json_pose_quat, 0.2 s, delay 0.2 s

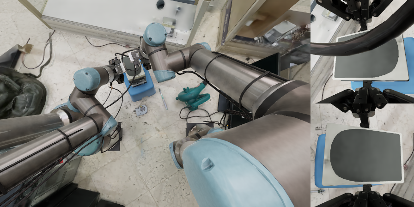R 425 62 174, 18 24 -96, 90 36 26, 0. L 376 179 174, 49 -16 -86, -84 -34 -42, 1. Camera 78 -10 838, 16 0 -99, 0 -100 0
{"right": {"position": [0.425, 0.062, 0.174], "rotation": [0.010, 0.546, 0.824, 0.150], "gripper": 0.000}, "left": {"position": [0.376, 0.179, 0.174], "rotation": [0.086, -0.777, 0.570, -0.253], "gripper": 0.001}}

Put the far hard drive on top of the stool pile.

{"right": {"position": [0.428, 0.052, 0.179], "rotation": [0.009, 0.545, 0.825, 0.150]}, "left": {"position": [0.372, 0.189, 0.181], "rotation": [0.086, -0.776, 0.570, -0.255], "gripper": 0.000}}
